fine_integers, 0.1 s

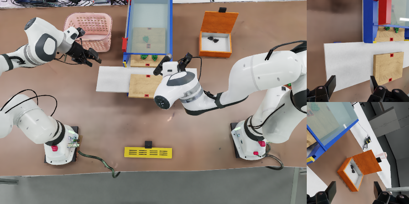R 302 -157 321, 82 -36 -45, 25 -49 84, 70. L 329 300 268, -3 -53 -85, -5 -85 53, 66. Camera -304 -4 1267, 38 1 -93, -2 -100 -1
30175,-15732,32142,19992,8483,9155,7024,32857,30015,26764,25820,-727,-173,6560

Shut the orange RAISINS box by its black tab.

33147,-18418,32006,21186,7708,8706,6982,32847,30011,26788,25816,-725,-171,6544
